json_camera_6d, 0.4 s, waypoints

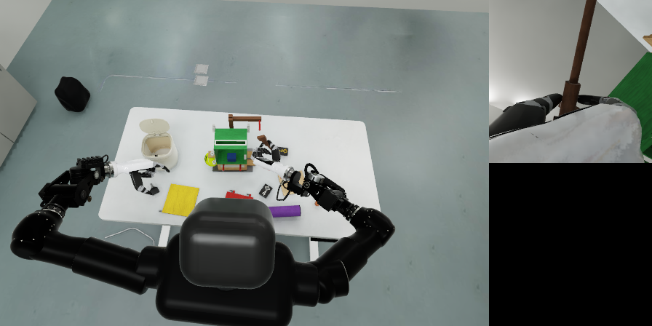R 83 -82 1112, -3 -87 49, -81 31 49, 16, tips -25 136 200, -33 172 214, -39 127 163, -60 130 156, -82 134 150. L -315 74 1029, 67 69 28, 52 -70 48, 91, tips 26 92 187, 23 213 189, 37 127 148, 58 132 141, 79 136 135. Camera 1099, -1 -47 -88
{"right": {"position": [0.083, -0.082, 1.112], "rotation": [0.578, 0.386, 0.719, -0.815, 0.310, 0.489], "gripper": 0.016, "thumb": [-0.025, 0.136, 0.200], "index": [-0.033, 0.172, 0.214], "middle": [-0.039, 0.127, 0.163], "ring": [-0.060, 0.130, 0.156], "little": [-0.082, 0.134, 0.150]}, "left": {"position": [-0.315, 0.074, 1.029], "rotation": [-0.528, 0.172, 0.831, 0.524, -0.704, 0.479], "gripper": 0.091, "thumb": [0.026, 0.092, 0.187], "index": [0.023, 0.213, 0.189], "middle": [0.037, 0.127, 0.148], "ring": [0.058, 0.132, 0.141], "little": [0.079, 0.136, 0.135]}}

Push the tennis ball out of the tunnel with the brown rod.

{"right": {"position": [0.072, -0.084, 1.109], "rotation": [0.461, 0.507, 0.728, -0.887, 0.259, 0.381], "gripper": 0.000, "thumb": [-0.025, 0.136, 0.200], "index": [-0.033, 0.172, 0.214], "middle": [-0.039, 0.127, 0.163], "ring": [-0.060, 0.130, 0.156], "little": [-0.082, 0.134, 0.150]}, "left": {"position": [-0.315, 0.074, 1.029], "rotation": [-0.528, 0.172, 0.831, 0.524, -0.704, 0.479], "gripper": 0.091, "thumb": [0.026, 0.092, 0.187], "index": [0.023, 0.213, 0.189], "middle": [0.037, 0.127, 0.148], "ring": [0.058, 0.132, 0.141], "little": [0.079, 0.136, 0.135]}}
